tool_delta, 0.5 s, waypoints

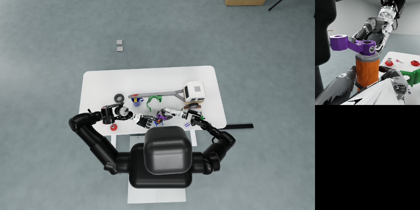R 22 1038 290, -87 0 -49, -49 -1 87, 39, tips -17 115 200, -17 170 214, -29 117 165, -49 121 160, -70 124 156. L 12 995 265, 100 1 4, -1 100 0, 12, tips 20 113 205, 22 157 209, 30 114 158, 51 119 153, 72 125 149. Camera 1207, 1 94 35, 100 -1 0

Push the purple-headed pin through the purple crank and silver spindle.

R500499501501500500507t500499500i500500500 L499499494500500501518t500496501i500505501m500500500
